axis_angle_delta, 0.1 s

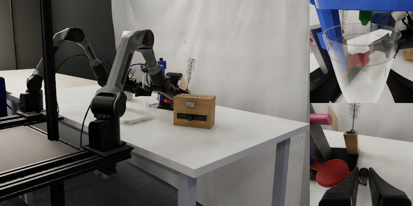R 537 -94 71, 87 28 -39, 30 -95 -2, 17. L 459 47 93, 70 -67 -24, -70 -72 -3, 85. Camera -523 -1103 349, 65 73 -20, 75 -66 0

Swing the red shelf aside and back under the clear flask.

right position: -0.1 0.0 -0.3; rotation: -0.54 0.84 0.03 0.5; gripper: 0.0
left position: 0.3 -0.8 0.8; rotation: 0.41 -0.91 -0.01 0.9; gripper: 4.4
